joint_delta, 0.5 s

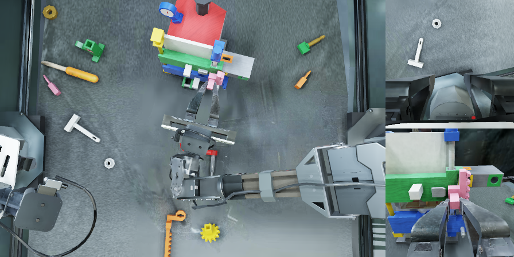R joints 10 47 -9 -75 109 129, 134 -33 140, 97 -25 1, -25 -97 2, 11. L joints -17 -32 34 1 88 0, -44 294 220, 0 -1 -100, -96 28 0, 37. Camera 2 -2 719, 8 1 -100, -1 -100 -1

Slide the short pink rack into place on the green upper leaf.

R496495505498497501489 L500500500500500500501
